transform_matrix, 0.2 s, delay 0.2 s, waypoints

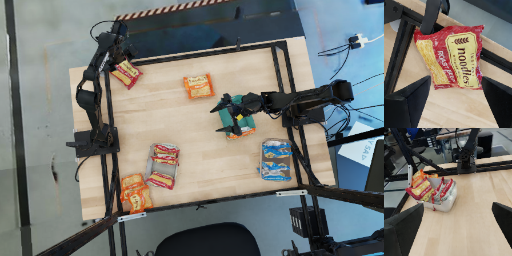R -18 -54 252, -16 91 -37, 98 10 -18, 79. L 337 323 103, -3 1 -100, 44 -90 -2, 59. Camera -209 74 1448, 15 -2 -99, -15 -99 0
right matrix: 0.128 0.979 -0.157 -0.018 0.393 0.095 0.915 -0.054 0.911 -0.179 -0.372 0.252; gripper: 0.079
left matrix: 0.900 0.436 -0.034 0.337 0.436 -0.900 0.010 0.323 -0.026 -0.024 -0.999 0.103; gripper: 0.059

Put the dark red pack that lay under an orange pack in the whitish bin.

right matrix: 0.117 0.980 -0.159 -0.018 0.395 0.101 0.913 -0.054 0.911 -0.170 -0.375 0.252; gripper: 0.080
left matrix: 0.898 0.440 -0.019 0.341 0.440 -0.898 -0.020 0.326 -0.026 0.009 -1.000 0.082; gripper: 0.042
